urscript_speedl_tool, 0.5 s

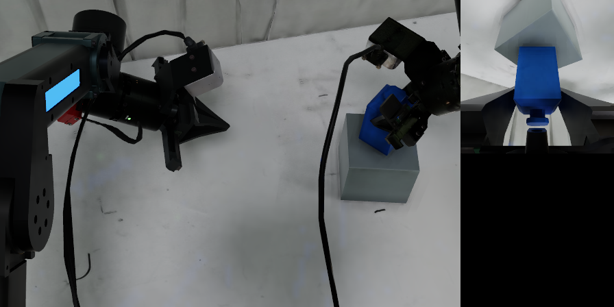R 201 639 519, -42 83 37, -64 1 -77, 46. L -14 653 506, 83 54 12, -15 2 99, 0. Camera 776, 0 82 58, 100 0 0

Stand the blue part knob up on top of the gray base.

speedl(in_tool([0.001, 0.000, 0.001, -0.01, -0.01, 0.00]), a=5) # right
rq_move(24) # right
speedl(in_tool([0.000, 0.000, 0.000, 0.00, 0.00, 0.00]), a=5) # left
rq_move(255) # left
